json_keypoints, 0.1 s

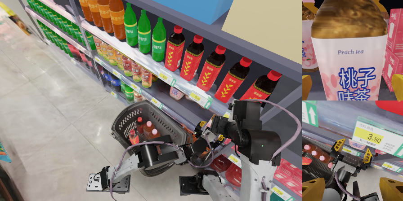R 174 -265 834, 54 -18 -82, -30 -95 0, 61. L 260 -303 611, 75 -66 1, -66 -75 -1, 89. Camera -95 28 1405, 55 0 -83, 2 -100 1
{"right": {"points": [109.3, -244.3, 932.2, 186.8, -226.5, 833.6, 162.0, -304.1, 833.7]}, "left": {"points": [169.8, -223.3, 609.2, 223.5, -343.8, 610.2, 295.9, -261.9, 611.5]}}

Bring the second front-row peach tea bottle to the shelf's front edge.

{"right": {"points": [109.6, -244.3, 932.1, 187.1, -226.1, 833.3, 162.1, -304.5, 833.5]}, "left": {"points": [147.3, -181.9, 634.0, 205.1, -298.5, 639.8, 271.2, -221.5, 640.9]}}
